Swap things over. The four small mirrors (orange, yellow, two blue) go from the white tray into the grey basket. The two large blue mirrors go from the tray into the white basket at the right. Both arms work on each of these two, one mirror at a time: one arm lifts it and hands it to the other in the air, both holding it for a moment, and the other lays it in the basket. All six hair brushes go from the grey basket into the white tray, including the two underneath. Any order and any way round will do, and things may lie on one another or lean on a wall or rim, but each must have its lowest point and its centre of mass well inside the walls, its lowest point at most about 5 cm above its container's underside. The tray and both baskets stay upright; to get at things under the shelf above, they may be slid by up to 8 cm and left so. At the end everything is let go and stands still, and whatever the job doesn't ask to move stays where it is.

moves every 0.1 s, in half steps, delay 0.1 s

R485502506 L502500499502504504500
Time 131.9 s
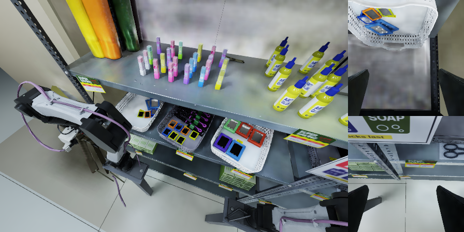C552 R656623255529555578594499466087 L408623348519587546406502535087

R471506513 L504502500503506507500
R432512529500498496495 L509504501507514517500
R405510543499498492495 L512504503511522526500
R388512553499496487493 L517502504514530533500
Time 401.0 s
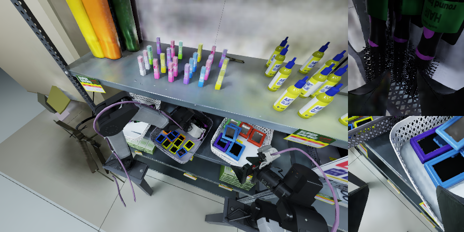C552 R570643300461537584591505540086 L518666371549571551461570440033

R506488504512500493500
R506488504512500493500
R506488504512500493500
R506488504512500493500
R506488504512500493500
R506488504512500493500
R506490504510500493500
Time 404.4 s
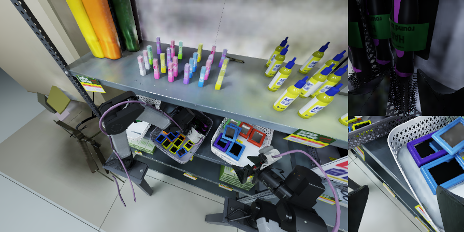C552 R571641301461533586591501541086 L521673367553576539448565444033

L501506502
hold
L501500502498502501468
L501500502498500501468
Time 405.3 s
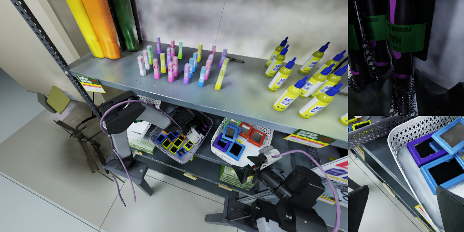C552 R571641301461533586591501541086 L521673367553576537447564445026

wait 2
L498490496500498500490
L496480491
L489454485504498498490
L483430477505498496490
L483406477510498489490
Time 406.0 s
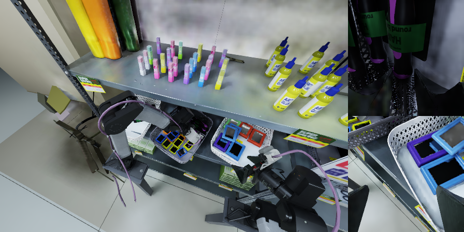C552 R571641301461533586591501541086 L519672366551578536445562443026

L483392477515496485490
L481396476516496487490
L477404477516496487490
L480424485513494490490
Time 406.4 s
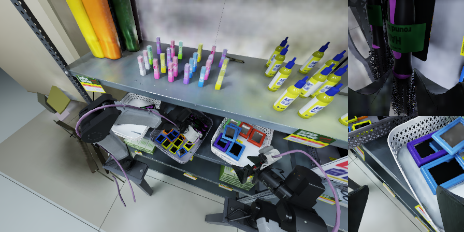C552 R571641301461533586591501541086 L516658362556574538448567447026

L482442488512494493490
L489464494509494496490
L493472499507494497490
L494478501506494498490
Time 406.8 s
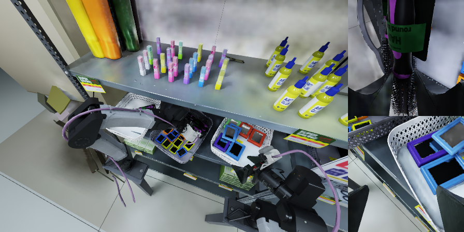C552 R571641301461533586591501541086 L514652360558571540450570448026

L496478500507496495490
L498476501507496495490
L498476501507496495490
L498476501507496495490
L498476501507496495490
L498476501507496495490
L498476501507496495490
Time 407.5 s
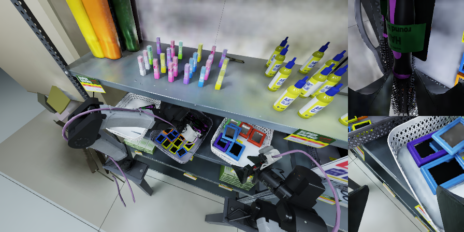C552 R571641301461533586591501541086 L514652360557571540450569448026

L498480501507496495490
L498488501
L498496501
hold
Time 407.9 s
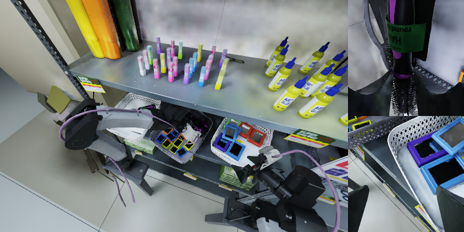C552 R571641301461533586591501541086 L514649360558569543452572449026

hold
hold
hold
hold
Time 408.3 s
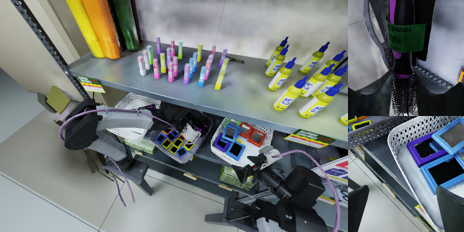C552 R571641301461533586591501541086 L514649360558569544452572449026

hold
R493498503499498498500 L490496511500496500490
R487496506497494497500 L478492525499492498490
R472494510492488492486 L450488552500480496490
R459492516487484490486 L423486579501470493490
R447482523486484487479 L407490592501464491490
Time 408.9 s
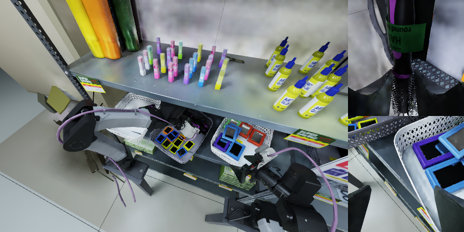C552 R566642301455536582588499548077 L509647365556567549458574447026

R444476531487486484487 L403492594501462491490
R432474538488490481483 L403498588498464490490
R423474544487492480490 L400502582498464490490
R409476548489494479493 L395504574497464488490
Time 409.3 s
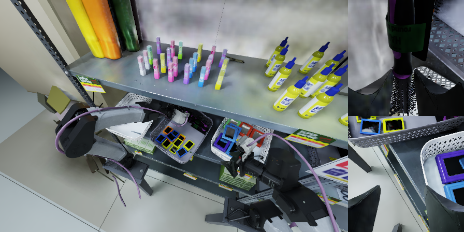C552 R553640304445547569577497563053 L492645382545564563476576440026

R400476552491496480500 L392504568494464487490
R393482550497498482500 L386506560493464488490
R388484548500500485500 L386508553491464489490
R386492545501500487500 L384512544486464488490
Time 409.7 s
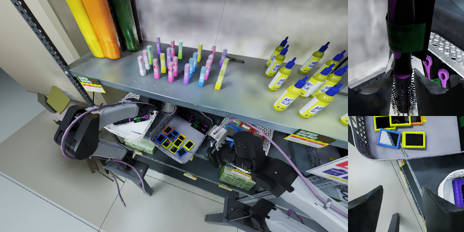C552 R534639311444559559570494572049 L471646394531562572495576436026

R381492542504500489500 L383514537483464490490
R375498539505500491500 L388518522479464492490
R371504534505500491500 L394510513480464493490
R370510532506500493500 L414514493477466497490
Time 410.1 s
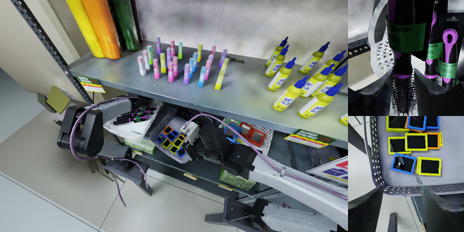C552 R513641316446564555565490575049 L449650396514570570513569429026

R369512530508500494500 L430524480474468500490
R375518528509500496500 L454536474474474505490
R379522524509500496500 L467544475475478508490
R411534521507502497500 L477542492483484507490
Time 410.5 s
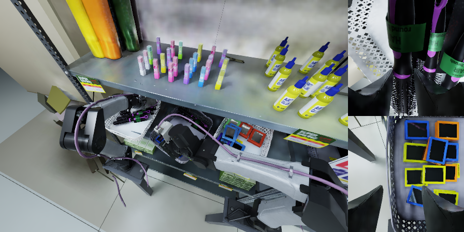C552 R492646321447565554562486577049 L439656391503580560524558422026

R435542517506502498500 L482546503487488506490
R469548513 L487540510493494503490
R482552510 L491534508494496501490
R493554505 L492526501494498501490
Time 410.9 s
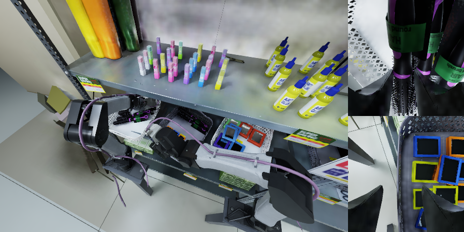C552 R483653324447564556562484577049 L437661391499582557526555421026

R506570499 L490522498492498501490
R510568498499502492500 L491520495492498501490
R509556496499502492500 L491520495492498501490
R507536495499502494500 L491520495492498501490
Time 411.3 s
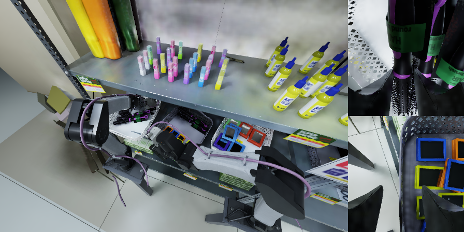C552 R482659325446562556562484577049 L437661392498582557526556421026

R505526496 L491520495492498501490
R503524497499502494460 L491520495492498501490
R503524497499502494460 L494518496493498499490
R503522497499502494470 L495512498
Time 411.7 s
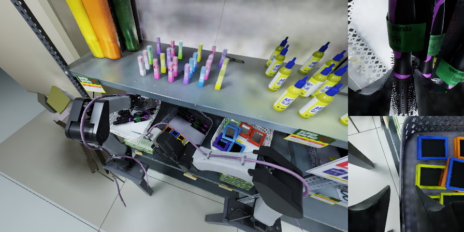C552 R482661325446563556562484577020 L437662392497583556526555421026

R503520497500502496490 L499508498
R504520498 L499508498
R506520498 L499506498
R503520497 L499506498
R503520497 L501506497
R503520497 L501506497
R506520498 L499506498
R504520498 L499506498
R504520494499502494497 L501506497
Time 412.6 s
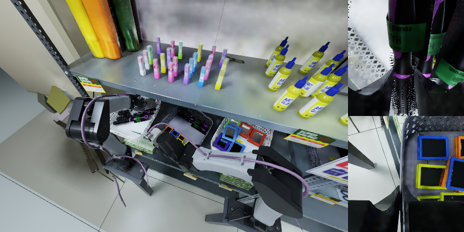C552 R482661325446562556562484577004 L436663392497583556527554420026

R503520492499502494497 L501506497
R501518487499502494497 L501506497
R498520481499502494497 L501506497
R498518479499502494497 L499506498
R499518477 L501506497
R498518479 L501506497
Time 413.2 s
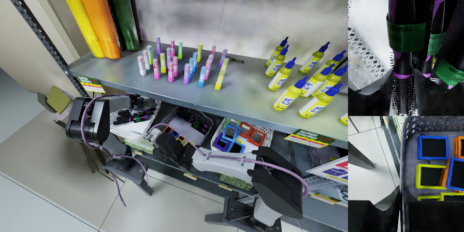C552 R482661324446562557562484576004 L436663392497583556527554420026

R498518481 L501506497
R499518483 L501506497
R499518483 L501506497
R499518483 L501506497
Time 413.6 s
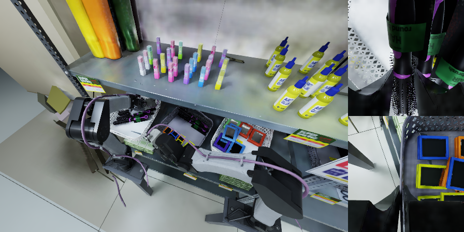C552 R482661323447562557563483576004 L436663392497583556527554420026

R500518485 L501504497
R502516490 L501504497
R503514492 L499504498
R503514492 L501504497
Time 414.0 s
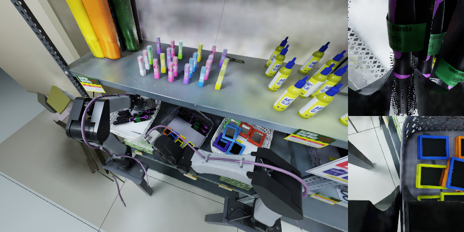C552 R481661322448562558563482576004 L436663392497583555527554420026

R503514492 L501504497
R503514492 L501504497
R503514492 L501504497
R503514492 L501504497
R504514494 L501504497
R504514494
R502512495
R502514495
R502514495
R502514495
R502512495
R502514495
R502512495
R503512497
R503512497
R503512497
R505512496
R503512497
R503510497497500499537 L501502497498500501514
R503510497497500499537 L502502499498500501514
R500502500498500501524 L502502499500500500513
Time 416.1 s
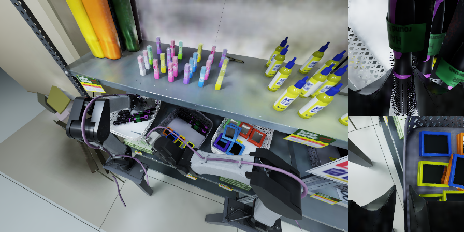C552 R483665321450565557562481576027 L436664391497584554527553419032

R490474511504500509500 L501488508506502499500
R487464514505500511500 L503486507506502499500
R487464514505502511500 L504486509507502501500
R485462515505502511500 L504484509507502501500
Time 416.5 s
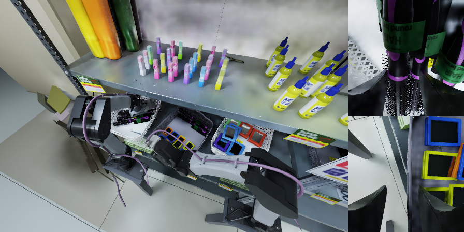C552 R484668320451568555561481577040 L436666390497585552528551418039

R486460517505502511500 L503486507507502501500
R485460515505500511500 L504484509507502501500
R481444517507502512500 L504474505507502501500
R477426518508502514500 L506466499509502501500
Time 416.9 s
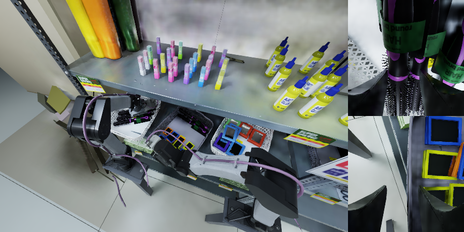C552 R484669319452568555561481577040 L436666390497585552528551418039

R470396517509502516500 L521446498511506500500
R462362518511502521500 L534428498517510499500
R467338521514504527500 L562418523527522497500
R481326521515506530500 L584414544537530495500
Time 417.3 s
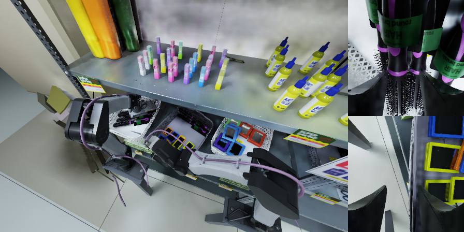C552 R485666317455573552559480578040 L438664386498587550526548416039

R522342521514508533508 L599420553540538496495
R557362521514510533508 L608418558541542495495
R595392514511512530512 L614420551541544495494
R618416517507514527508 L618420547540544496500
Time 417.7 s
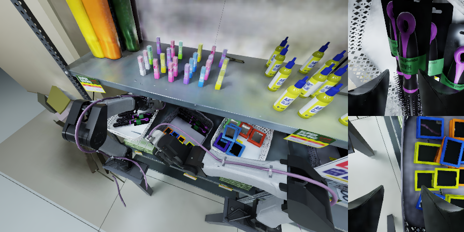C552 R491652315451567555562483577049 L452659392510580559513558420035

R624428514507514527511 L625426538538546497500
R621428509508512529508 L629432532536546498500
R620432505511510530512 L635440520532546497500
R618436501513510529508 L638446508530546498500
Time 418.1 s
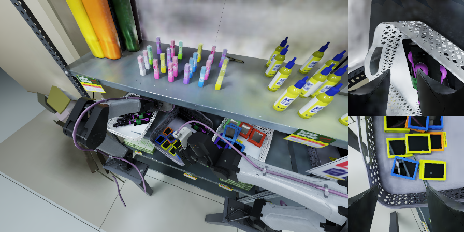C552 R514648315451564559570488571063 L470654395526571566497568427033

R619444494514510527512 L641448494527546497500
R620450490516510526508 L640450481525546498500
R619454484517510525512 L637454469521546498500
R618458480519510524508 L636458461521544498500
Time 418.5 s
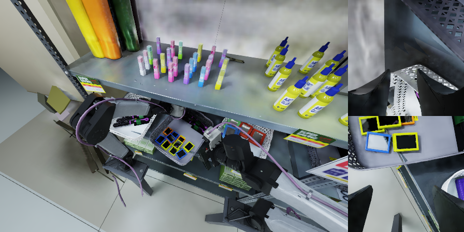C552 R537645312451558565578495563078 L491654391540568562480572434033

R606460474523510523507 L630466453518542497500
R598462471527510521500 L626474448516542497500
R582464469528510519500 L615480448514538498500
R570462470529510516500 L609484451514538498500
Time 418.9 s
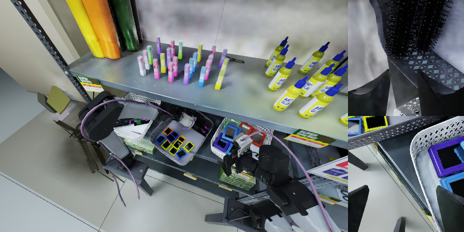C552 R559645307456550575586500550086 L508658381551568552464572441033

R553464471530508513500 L598486460514532496500
R543464473531506511500 L588488471513528494500
R524464481529502507500 L569480488512520493500
R510462487527496502500 L554474499513514490500
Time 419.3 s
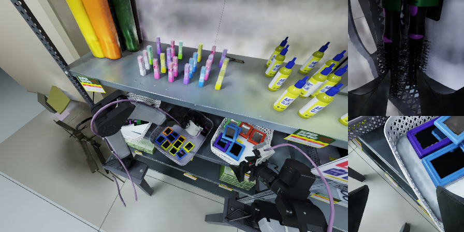C552 R571646302464543583592504538086 L519664373556570544454570446033

R498462494523492499500 L544462505515510489500
R497464499520492496500 L539456505513508490500
R498466501517494495500 L535454505513508490500
R502468504517498495500 L535452505512508488500
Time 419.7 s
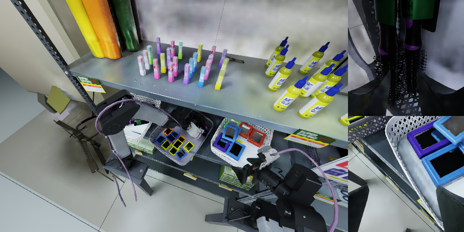C552 R572645300462539584592505540086 L521666373557570543453571447033

R502468506517500495500 L533454505513508490500
R504468505515500494500 L533454505513508490500
R504468505515500494500 L533454505512506488500
R504468505515500494500 L533454505512506488500
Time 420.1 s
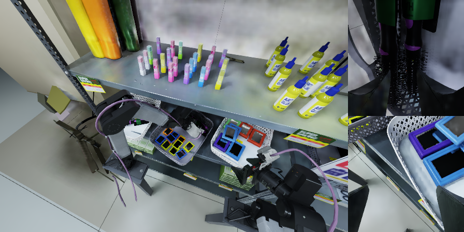C552 R571645300461538584591505540086 L521666373557570543452571448033

R504468505515500496500 L532454504510506489500
R505468507515502496500 L530456504511506491500
R504468505515500494500 L530456504511506491500
R507470506515502494500 L532456504511506491500
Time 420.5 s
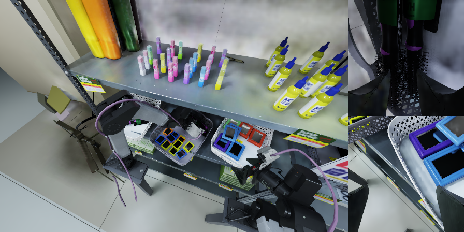C552 R571645300461538584591505541086 L522666373557570543453571448033

R507468506515502494500 L532454504510506489500
R507468506515502494500 L532454504510506489500
R507468506515502494500 L530456504511506491500
R507468506515502494500 L530456504511506491500
R507470506515502494500 L530456504511506491500
R507468506515502494500 L530456504511506491500
R506470504515502494500 L530454504511506491500
R506470504515502494500 L526462504509506492500
R507470506515502494500 L517470504508504492500
R507472506513502494500 L512474503506502493500
